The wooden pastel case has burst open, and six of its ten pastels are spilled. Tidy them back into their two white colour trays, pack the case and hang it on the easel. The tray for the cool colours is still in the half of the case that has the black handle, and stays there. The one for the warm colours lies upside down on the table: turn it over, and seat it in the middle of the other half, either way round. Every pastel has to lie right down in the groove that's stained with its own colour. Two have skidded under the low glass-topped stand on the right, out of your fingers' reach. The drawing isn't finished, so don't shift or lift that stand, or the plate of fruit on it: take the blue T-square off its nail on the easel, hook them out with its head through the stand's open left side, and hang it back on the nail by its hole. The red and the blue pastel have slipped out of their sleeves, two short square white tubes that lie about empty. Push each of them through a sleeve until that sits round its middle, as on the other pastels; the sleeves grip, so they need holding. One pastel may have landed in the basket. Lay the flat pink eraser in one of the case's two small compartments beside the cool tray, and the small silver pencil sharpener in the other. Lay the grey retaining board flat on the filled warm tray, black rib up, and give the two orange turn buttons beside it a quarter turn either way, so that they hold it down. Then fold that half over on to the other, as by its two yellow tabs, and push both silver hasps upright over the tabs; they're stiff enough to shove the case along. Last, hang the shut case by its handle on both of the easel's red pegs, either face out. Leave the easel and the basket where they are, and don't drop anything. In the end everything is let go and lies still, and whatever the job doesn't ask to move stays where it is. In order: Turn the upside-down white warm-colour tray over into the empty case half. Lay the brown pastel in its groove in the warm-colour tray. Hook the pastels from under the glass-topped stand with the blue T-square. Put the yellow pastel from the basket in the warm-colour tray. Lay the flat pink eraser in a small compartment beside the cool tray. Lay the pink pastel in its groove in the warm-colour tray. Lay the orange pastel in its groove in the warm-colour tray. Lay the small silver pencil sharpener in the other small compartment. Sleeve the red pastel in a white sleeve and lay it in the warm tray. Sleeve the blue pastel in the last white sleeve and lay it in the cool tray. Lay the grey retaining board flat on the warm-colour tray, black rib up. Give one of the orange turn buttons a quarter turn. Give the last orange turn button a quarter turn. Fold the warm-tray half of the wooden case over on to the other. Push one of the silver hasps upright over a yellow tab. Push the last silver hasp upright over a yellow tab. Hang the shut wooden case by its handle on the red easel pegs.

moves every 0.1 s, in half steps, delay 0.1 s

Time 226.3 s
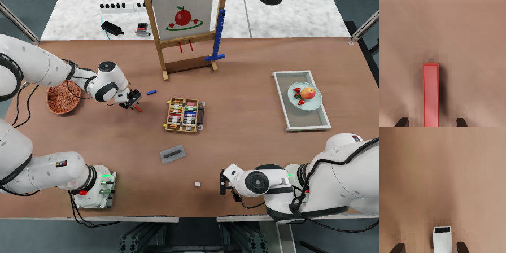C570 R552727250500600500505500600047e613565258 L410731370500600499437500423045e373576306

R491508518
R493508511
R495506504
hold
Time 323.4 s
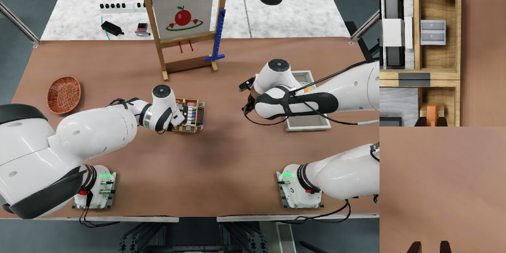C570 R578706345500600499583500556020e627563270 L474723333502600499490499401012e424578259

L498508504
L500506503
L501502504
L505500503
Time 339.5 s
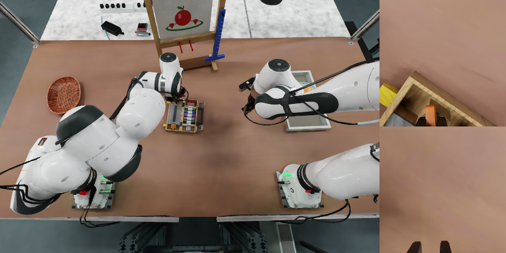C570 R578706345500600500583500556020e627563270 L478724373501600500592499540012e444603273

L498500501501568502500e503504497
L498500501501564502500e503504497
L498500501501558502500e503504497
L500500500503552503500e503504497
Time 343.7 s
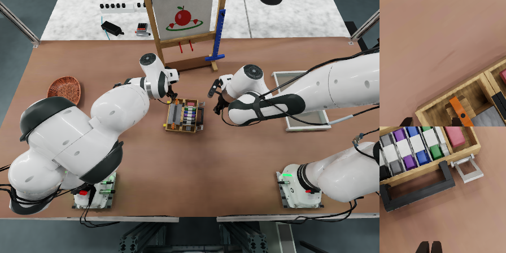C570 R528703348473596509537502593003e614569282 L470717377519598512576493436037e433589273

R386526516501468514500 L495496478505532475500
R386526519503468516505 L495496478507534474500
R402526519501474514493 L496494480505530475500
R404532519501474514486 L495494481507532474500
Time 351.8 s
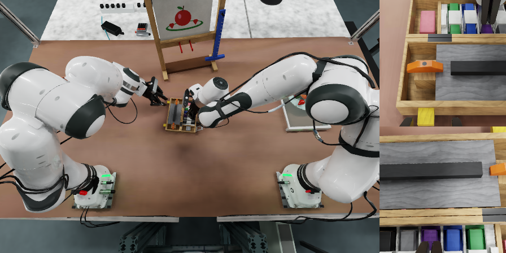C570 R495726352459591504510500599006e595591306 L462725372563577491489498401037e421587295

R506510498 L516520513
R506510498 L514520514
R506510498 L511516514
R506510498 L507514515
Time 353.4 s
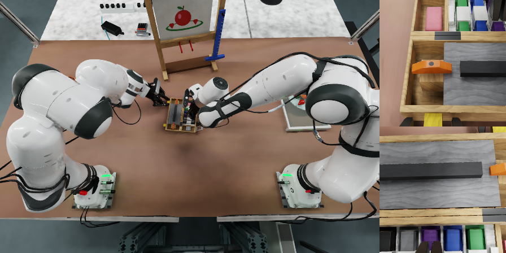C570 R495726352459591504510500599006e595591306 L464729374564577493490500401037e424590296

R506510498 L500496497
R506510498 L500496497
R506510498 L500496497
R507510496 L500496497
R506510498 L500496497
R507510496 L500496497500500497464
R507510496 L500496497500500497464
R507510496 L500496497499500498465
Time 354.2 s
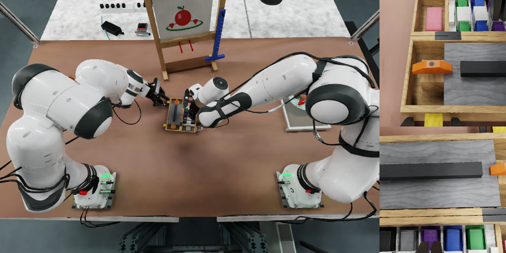C570 R495726352459591504510500599006e595591306 L464728374564577494490500401018e423589296

R507510496 L500498497499500498483
R507510496 L500498497499500498484
R507510496 L500498497499500498484
R507510496 L500498497500500500484
R507510496 L500496497
R507510496 L500496497
R507510496 L500496497
R507510496 L500496497
R507510496 L499482498499500498490
R507510496 L499466498
R507510496 L503444497498500494490
R507510496 L509424498498500491490
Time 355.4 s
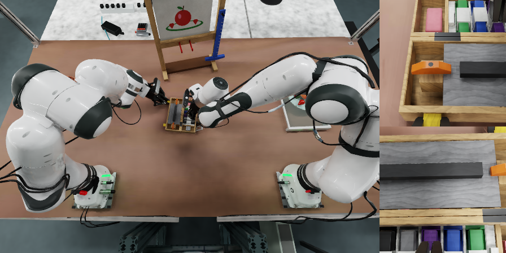C570 R495726352459591504510500599006e595591306 L464727374564576494490501401017e422588296

R507510496 L517410496498500488490
R507510496 L526402497498500488490
R506510495 L533406493497500490490
R506510495 L538414492495500491490
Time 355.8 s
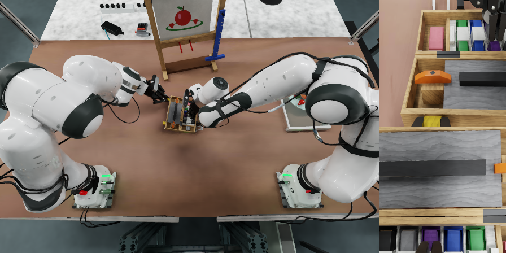C570 R495726352459591505511500599006e595591306 L467717375568573495490502401017e418584294

R508510494 L538428489495500497490
R508510494 L536440491
R508486494 L534450490496500511490
R508460494 L534454490498500520490
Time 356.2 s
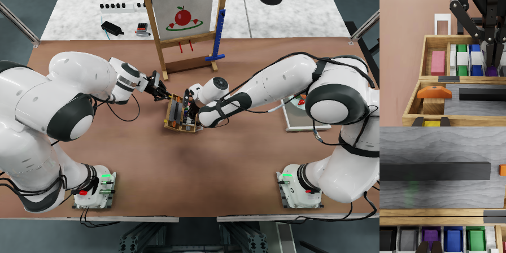C570 R495726352459591505511500599006e595591306 L470712374568573495490502400017e416580291

R508436494 L536456491497500528490
R509412492 L540458493498500533490
R525418464498506494494 L537464495500500534490
R543430436495512491514 L534470500501500533490
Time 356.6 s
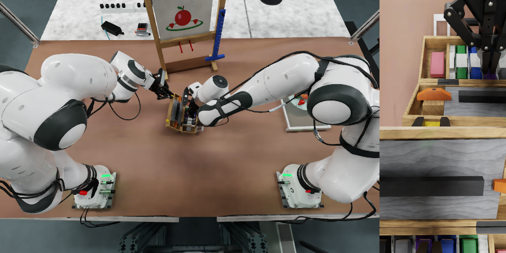C570 R493721353458591505512500599006e595589303 L474707373557582495489501401017e416578286

R553452423497514490500 L525478502500498528490
R568466410498516488505 L522482505500498526490
R574470408498518488493 L521486506502498527490
R579470407500520487486 L522486508502498527490
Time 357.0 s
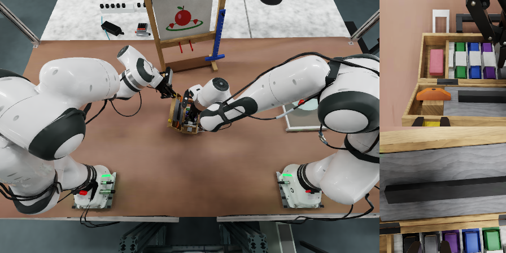C570 R497719342463593505520503598007e596584296 L477705371547588495489500401017e417577282

R568468428501516492500 L519490510502498524490
R568466428501516492500 L520492512503498526490
R570466424501518492500 L521496513503498529490
R570468424501518492500 L522496518504498530490
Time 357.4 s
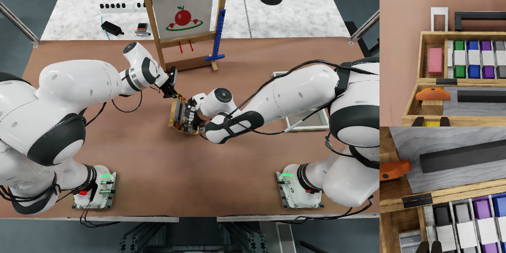C570 R503719331468594507528503596006e596579288 L479703370539592495489499401017e418577279

R572468415501520492494 L527498517505498535490
R575466409501522492514 L531498516506498539490
R567466427501518494500 L527500517505498535490
R565466431499516496505 L531500516505498537490
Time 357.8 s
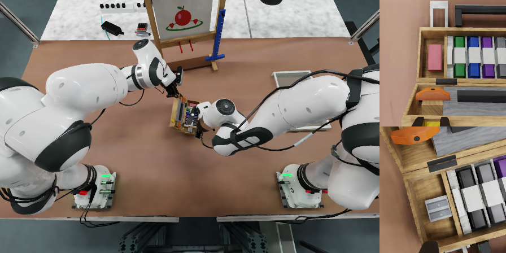C570 R509719320474596510538501592013e597575280 L482702370528596496489499401017e422579277

R565468434499516496493 L532500517505498540490
R564470437499516496486 L534498519506498545490
R561470436498516494500 L537496519508498548490
R555470444497512497500 L539498519511498551490
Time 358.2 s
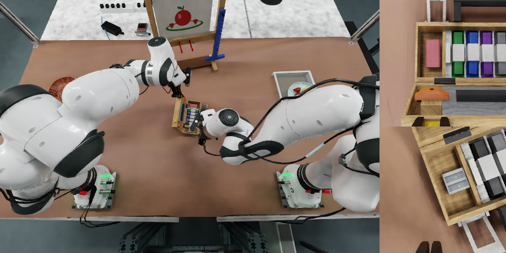C570 R514719310477597512546500589006e600573274 L486701369510599495489497401017e430586274

R551470452497510497500 L542500520513498554490
R544470469497506497494 L546502521514498558490
R539470481499504498514 L549504522515498563490
R534472488 L553510524516498560490
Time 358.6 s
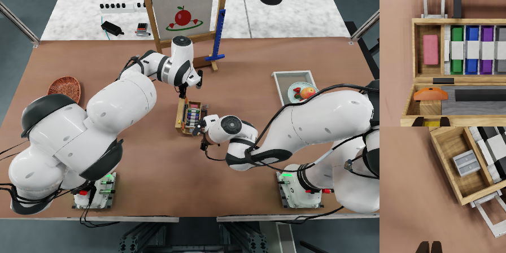C570 R516719307478597512548500588000e601571272 L491701368491600496489495401017e437594274

R532472492499502498505 L556514524516500557490
R531472490499502498493 L560524526513500538490
R530472489499502498486 L567530525512500521490
R525472490 L572540524511500507490
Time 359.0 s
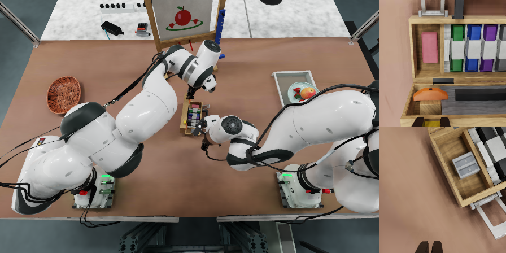C570 R518719306480597512549500587006e602571271 L498702367473596498490495401017e444606277

R514470491 L575552521510500500490
R503474497 L575564519509500495490
R497482500 L576576517509498495490
R494492502 L571588520508498494490
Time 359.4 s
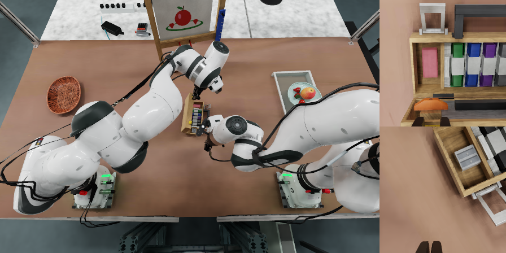C570 R521715305479597512549500587006e606569270 L506704367475597498489496401017e446611280

R493502504 L562596519509498492490
R494506502 L543588521509498495490
R494508502 L529588523509498498490
R494508502 L515584524508498501490
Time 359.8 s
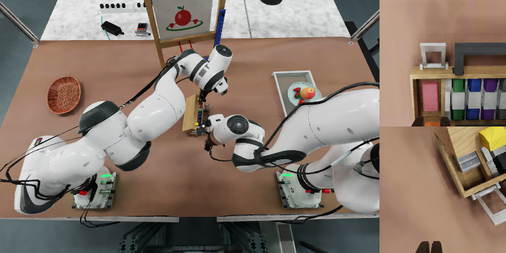C570 R521714305479597512549500587006e608568270 L515709366482598498489496401017e447614282

R494508502 L508578525508498504490
R495508504 L500578526507498505490
R495508504 L495576525508498506490
R495508504 L490576526508498506490
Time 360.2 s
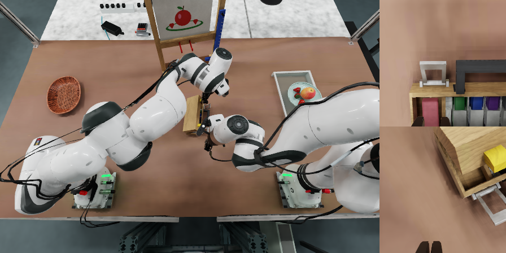C570 R521715305479597512549500587006e607568270 L518712366485599499489497401017e448616282

R493506504 L489574525508498506490
R493504504 L489572522506498508490
R493500504 L490568519505498506490
R494500502 L488560517505498506490
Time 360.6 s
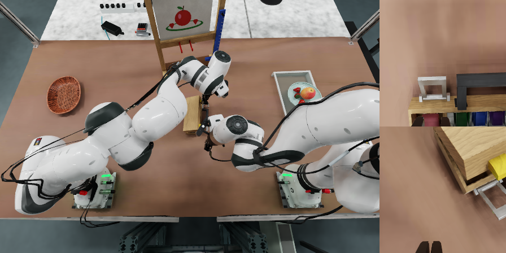C570 R521715305480597512549500587006e607569270 L518716367486599499489498401017e448618283

R496498501 L490552516505498506490
L489546515505498506490
L490542513505498506490
L490540513506500508490
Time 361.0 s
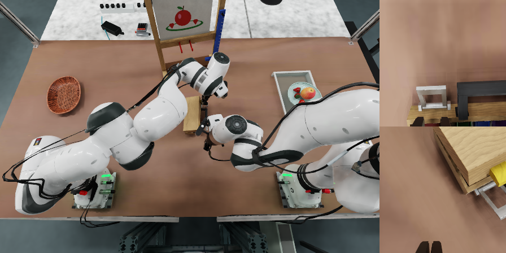C570 R520715306479597512549500587006e606569270 L518718367486599499490498401017e448619283

L490538513506500508490
L492534512505500506490
L493526511505500506490
L498512507
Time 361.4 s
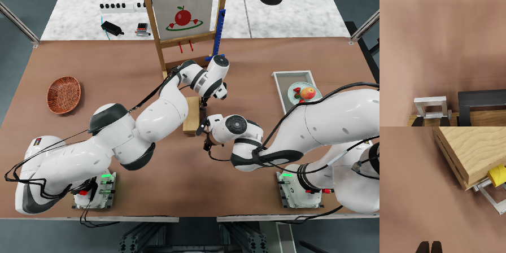C570 R520715306479597512549500587006e606569270 L516723368484599500489499401017e449621283

L502498506
L504488505
L504486505
L505486503
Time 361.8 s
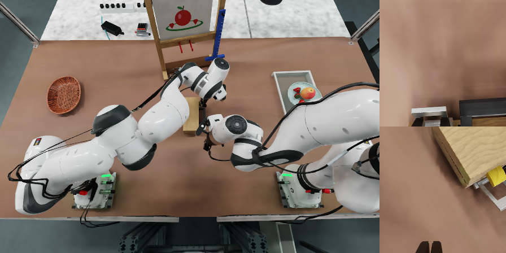C570 R520715306479597512549500587006e606569270 L516725369482598501490499401017e449623283

L505486503
L506486501
L506488498
L505490496
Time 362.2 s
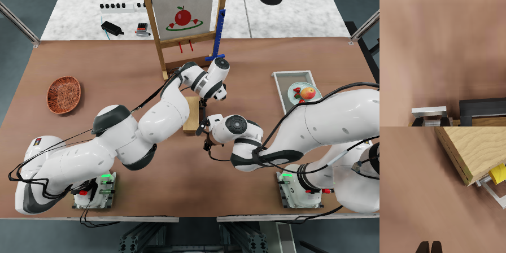C570 R520715306479597512549500587006e606569270 L516724370483598502490500401017e449623283

L503492495
L502494493
L501494494
L499494493
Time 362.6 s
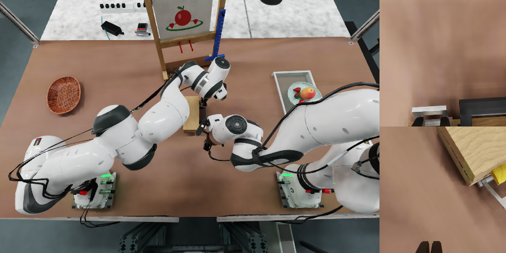C570 R520715305479597512549500587006e606569270 L517723370483598502489501401017e449623283

L499496493
L499496493
L499496493
L499496493
L498496494
L498496494
L499496496
L497498497
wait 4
L497500500497500500514
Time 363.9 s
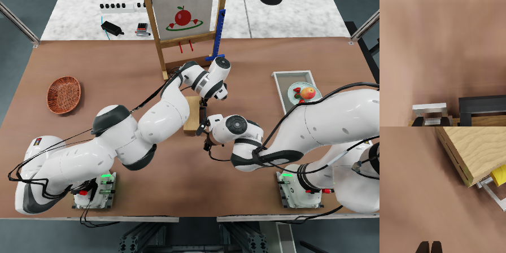C570 R520715305479597512549500587006e606569270 L517723369483598502490500401017e449623283

L497500500497500500510
L497500500499500498510
hold
L500510503
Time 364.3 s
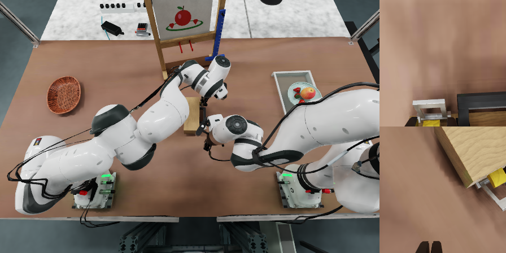C570 R520715305479597512549500587006e606569270 L517721369483599501490499400027e449622283

L498516501
L501516502
L503514503
L505510506
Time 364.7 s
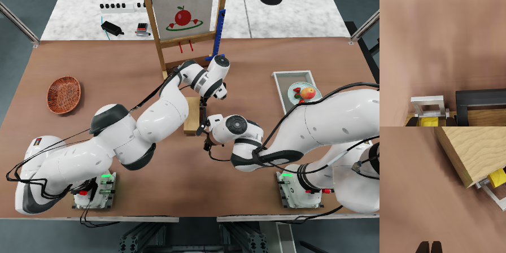C570 R520715305479597512549500587006e606569270 L516722368483599500491499400027e449622283

L505508506
L504504505
L502504506
L504490505
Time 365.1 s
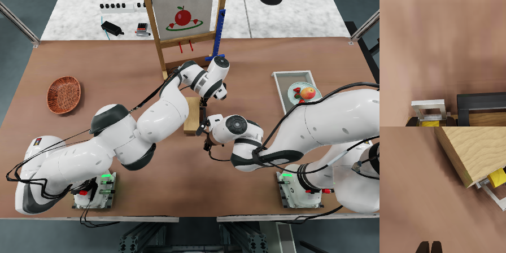C570 R520715305479597512549500587006e606569270 L516723369484599501490499401027e449622283

L505478503
L508462501
L511448501
L503436495499498498540
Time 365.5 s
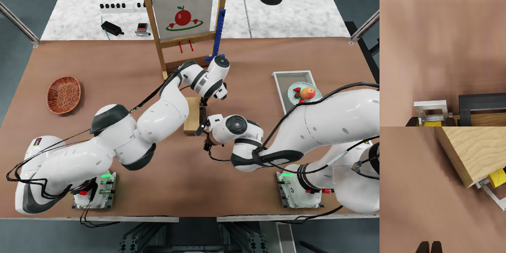C570 R520715305479597512549500587006e606569270 L518721369484599502489500401027e449621283

L493428488499498496540
L473438473496496480540
L454454457493496467529
L437472443492494455515
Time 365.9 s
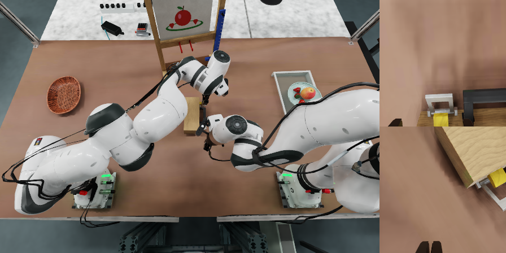C570 R520715305479597512549500587006e606569270 L519714370492600504489503401068e447614280

L423482429490494451500
R511502517501490504494 L418486420489492449500
R522504533502478509514 L419486414488494448500
R532508549503468513500 L426486411487494446500
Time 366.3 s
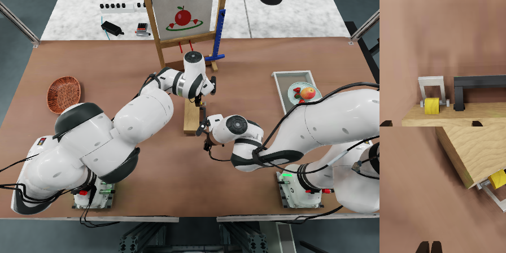C570 R521716307476596511544501590007e607569272 L508713365521598503494505400071e439596273

R535508552503472510505 L448486424488498461500
R541508562506468513493 L453482427489498462500
R543510565506462516486 L468480436490498459500
R546514571505454519500e562518625 L470482442492498455500
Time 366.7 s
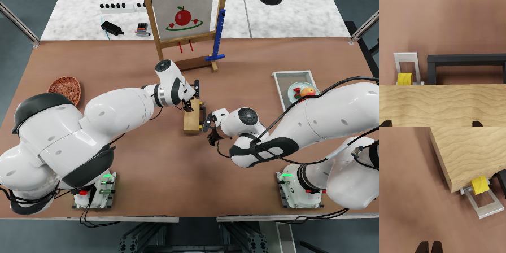C570 R525716313470595509532501595006e609569276 L501713359538593501496503400071e430586272

R545520577505448522500e580532657 L472492450491500464500
R542526585505446525500e598546681 L478498458493500472500
R522534580503454526494e584556680 L493500467493500482500
R501536574500462526514e570564673 L505504475495500488500
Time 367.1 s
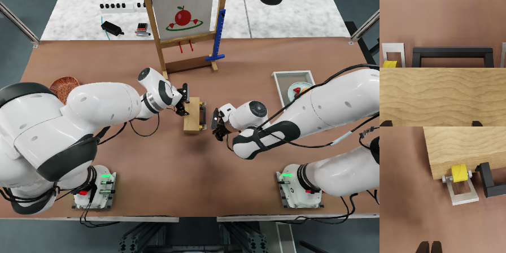C570 R534718321466594507514498599006e615570287 L496715355550586500497501400071e425581275

R479538559496476524500e545566649 L513502479496502493500
R461540537492488519505 L516502482498502494500
R447532515493494514493 L515500487498502494500
R448524509495498509486 L514502489
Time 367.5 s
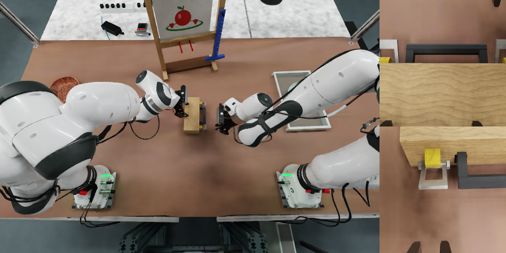C570 R535724328459591502504499600006e621576302 L496716353551586499497501400071e424581275

R459522513498500507500 L514506491
R467518514 L514506491
R475516513 L514508491
R478514511 L514512491
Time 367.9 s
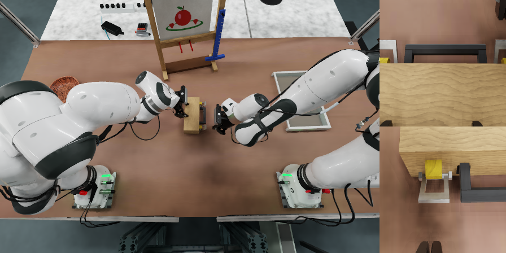C570 R533725329458591502503499600006e620578304 L496716353552585499497501400071e425581276

R479514512 L514516491
R479512512 L512518493
R479512509 L513518494
R481512508 L513516494
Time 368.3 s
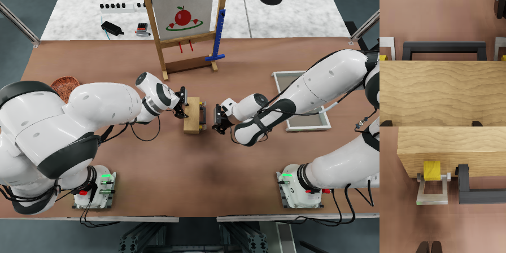C570 R532725329457590502503499600006e620579306 L495718353552585499497501400071e425582276

R485510504 L516514494
R491508502 L515514493
L515514493
L515514493
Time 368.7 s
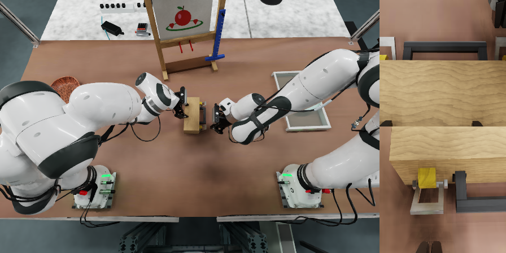C570 R530727330456590501504501600006e619581308 L495718353553585499497501400071e425582276

R503494500 L515514493
R504494499 L515514493
R504494499 L515514493
R504494499 L515514493
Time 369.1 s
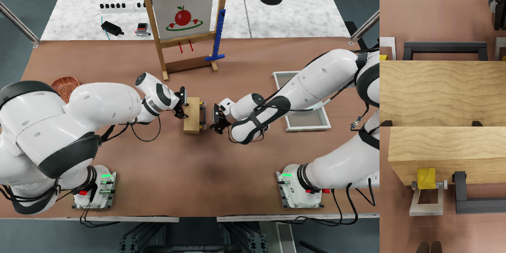C570 R530727330456590501504501600006e619581309 L495718353553585499497501400071e425582276

R504494499 L515514493
R504494499 L515514493
R504494499 L515514493
R504494499 L515514493
R504494499 L515514493
R504496499 L515514493
R505496496 L515514493
R506498495 L515514493
R505500493 L515514493
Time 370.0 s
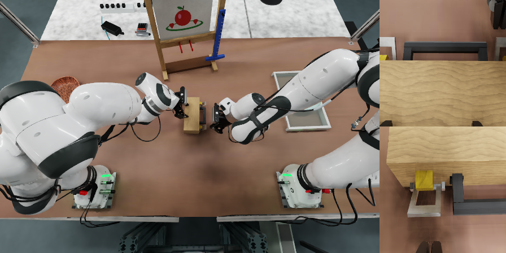C570 R530726330456590502504500600006e619581308 L495718353553585499497501400071e425582276

R505502496 L515514493
L515514493
L515514493
L515514493
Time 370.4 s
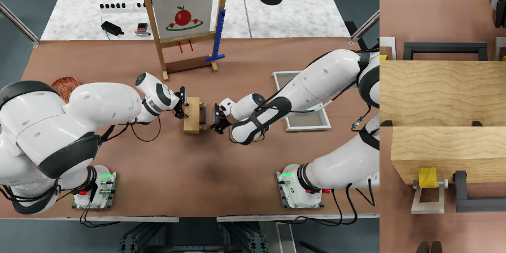C570 R530726330456590502504500600006e618580307 L495718353553585499497501400071e425582276

L515514493
R490500500 L515514493
R482500500 L515514493
R472500500 L515514493
R463498502 L515514493
R458498506 L515514493
R458498509 L515514493
R464494509 L515514493
